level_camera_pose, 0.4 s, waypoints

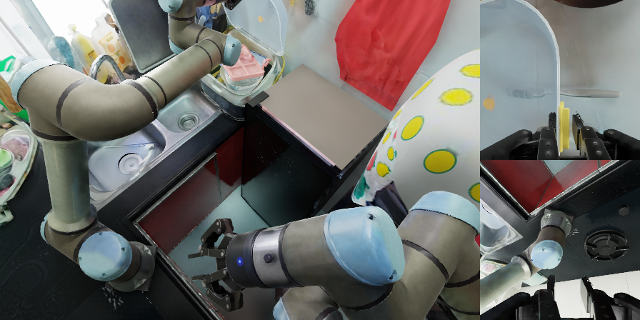R -67 511 69, -67 74 2, 15 17 -97, 32. L 34 491 912, 69 24 68, 17 -97 17, 21. Camera 970, 1 88 48, 100 -1 0
R483628267433574502515517403032 L509623478569524568517403517021

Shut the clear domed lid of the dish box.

R483628267433574503515517403031 L503625474571513570509401509000
